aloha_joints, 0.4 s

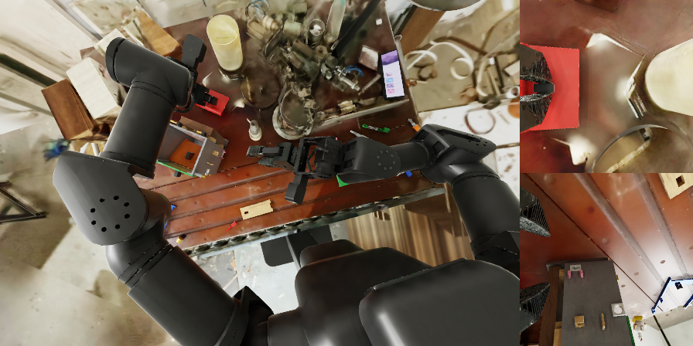R joints -48 -32 74 -129 31 27 51, 348 151 120, 24 71 -66, 46 52 72, 56. L joints 84 148 73 -58 76 58 -23, 613 254 48, 22 -16 -96, -61 -79 0, 10. Camera 288 136 700, 1 1 -100, -25 -97 -1
[1.462, 2.581, 1.271, -1.012, 1.325, 1.019, -0.410, 0.11, -0.836, -0.553, 1.294, -2.248, 0.547, 0.478, 0.894, 0.60]

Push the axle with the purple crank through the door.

[1.451, 2.576, 1.276, -1.022, 1.331, 1.026, -0.407, 0.00, -0.814, -0.858, 1.133, -2.366, 0.337, 0.299, 1.071, 0.58]
